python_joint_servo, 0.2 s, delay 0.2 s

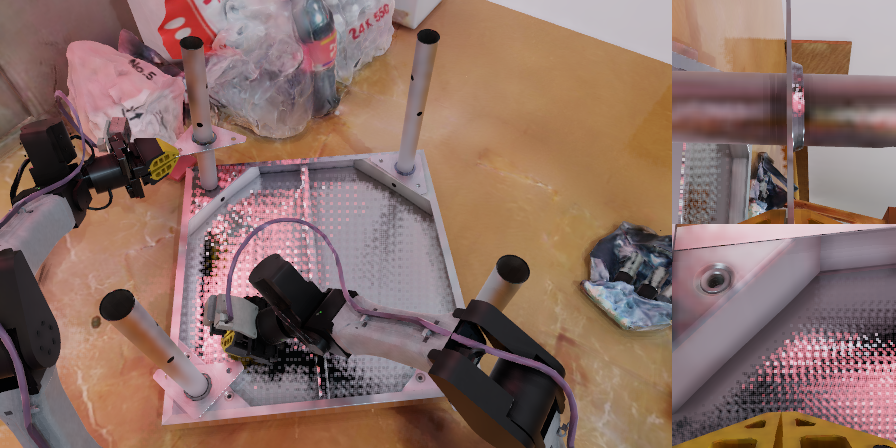R joints 55 121 79 -1 -30 -24, 242 174 74, -5 80 -59, 100 4 -3, 0. L joints 14 118 87 4 70 -65, 523 277 217, 51 -84 -16, 9 -13 99, 2. Camera -17 -5 831, 54 0 -84, 0 -100 0
right.servo_j([0.956, 2.111, 1.370, -0.014, -0.531, -0.413])
right.gripper.move(0.000)
left.servo_j([0.243, 2.063, 1.525, 0.061, 1.228, -1.131])
left.gripper.move(0.002)

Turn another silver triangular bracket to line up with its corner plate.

right.servo_j([0.967, 2.089, 1.328, 0.021, -0.526, -0.408])
left.servo_j([0.272, 2.239, 1.563, 0.012, 1.351, -0.922])
left.gripper.move(0.000)
